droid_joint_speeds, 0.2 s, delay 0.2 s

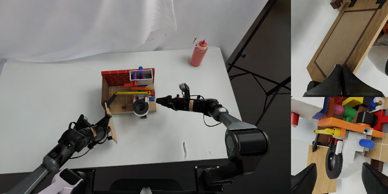R joints 6 99 -44 -88 -60 114, 326 -89 172, 29 88 -37, 19 -44 -88, 60. L joints -32 61 -35 -5 39 -81, 205 158 165, 40 -30 -87, 67 -55 50, 0. Camera -7 -10 940, 42 0 -91, -3 -100 -1

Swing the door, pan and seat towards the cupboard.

[0.00, 0.00, 0.00, 0.00, 0.00, 0.00, 0.40, -0.22, 0.32, -0.18, 0.20, -0.15, -0.36, 1.00]
